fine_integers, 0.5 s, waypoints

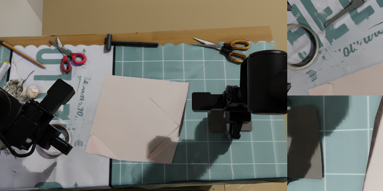R 348 -223 -13, 0 0 -100, 100 -4 0, 107. L 282 272 39, 0 0 -100, -58 -82 0, 107. Camera 160 9 872, 27 2 -96, -1 -100 -2
34771,-22290,-1326,-22628,-21787,79,10660,28163,27221,3918,29930,-9466,-39,10660

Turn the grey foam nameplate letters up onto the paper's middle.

34814,-22202,-1038,-22674,-21669,-76,9777,28158,27191,3906,29951,-9429,126,10660
